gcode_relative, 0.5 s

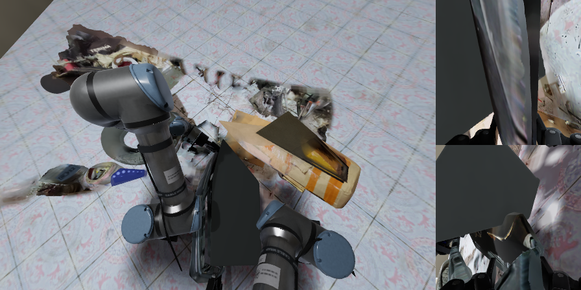R -186 32 160, 92 -8 -38, -39 -29 -87, 52. L 372 81 167, -39 -83 -40, 21 35 -91, 43. Camera 84 5 1017, 37 11 -92, 12 -99 -7

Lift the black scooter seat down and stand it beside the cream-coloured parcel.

T1 G91 G1 X-22.4 Y4.8 Z-4.7 A-0.2 B0.2 C-2.1 S11.3
T2 G91 G1 X-21.0 Y-17.6 Z-9.4 A0.0 B0.7 C-2.5 S0.1
